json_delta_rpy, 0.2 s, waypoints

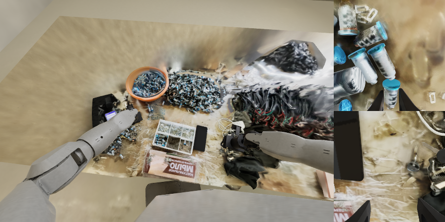R 329 -315 135, 16 13 -98, -34 -92 -18, 50. L 598 235 18, 25 6 -97, 29 -96 1, 16. Base. Head -6 62. Camera 166 52 931, 47 -5 -88, -11 -99 0

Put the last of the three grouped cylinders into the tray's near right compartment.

{"right": {"position": {"x": 0.1, "y": -0.2, "z": -0.1}, "grip": 0.56}, "left": {"position": {"x": 0.6, "y": 1.0, "z": 1.8}, "rotation": {"roll": 0.0, "pitch": 0.3, "yaw": 0.0}, "grip": 0.00}, "base": {"forward": -0.2, "left": 0.3, "turn_left": 0.0}}
